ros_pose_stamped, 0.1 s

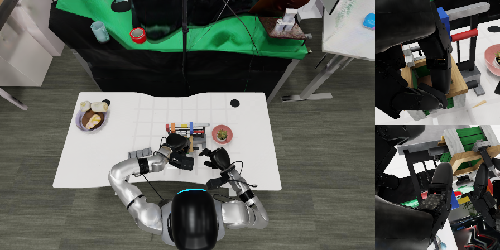R 247 -76 156, 30 65 -70, 65 39 65, 41, tips -9 61 129, -1 112 127, -44 50 62. L 278 12 178, -19 -19 -96, -66 75 -2, 7, tips -13 -80 123, -11 -97 122, -52 -47 58. Camera 1 3 1077, 42 -2 -91, -8 -100 -2
right_pose: {position: {x: 0.2474, y: -0.0761, z: 0.1557}, orientation: {x: -0.390, y: -0.835, z: -0.389, w: 0.005}}
right_gripper: {position: 0.0410}
right_thumb: {thumb_x: -0.0089, thumb_y: 0.0612, thumb_z: 0.1288}
right_index: {index_x: -0.0013, index_y: 0.1123, index_z: 0.1268}
right_middle: {middle_x: -0.0438, middle_y: 0.0505, middle_z: 0.0621}
left_pose: {position: {x: 0.2777, y: 0.0118, z: 0.1782}, orientation: {x: 0.348, y: -0.928, z: 0.056, w: 0.122}}
left_gripper: {position: 0.0073}
left_thumb: {thumb_x: -0.0135, thumb_y: -0.0802, thumb_z: 0.1231}
left_index: {index_x: -0.0109, index_y: -0.0966, index_z: 0.1222}
left_middle: {middle_x: -0.0516, middle_y: -0.0475, middle_z: 0.0584}

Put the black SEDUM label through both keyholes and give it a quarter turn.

right_pose: {position: {x: 0.2473, y: -0.0760, z: 0.1559}, orientation: {x: -0.390, y: -0.835, z: -0.389, w: 0.005}}
right_gripper: {position: 0.0474}
right_thumb: {thumb_x: -0.0088, thumb_y: 0.0619, thumb_z: 0.1288}
left_pose: {position: {x: 0.2784, y: 0.0128, z: 0.1781}, orientation: {x: 0.431, y: -0.892, z: 0.069, w: 0.120}}
left_gripper: {position: 0.0000}
left_thumb: {thumb_x: -0.0135, thumb_y: -0.0803, thumb_z: 0.1231}
left_index: {index_x: -0.0110, index_y: -0.0969, index_z: 0.1223}
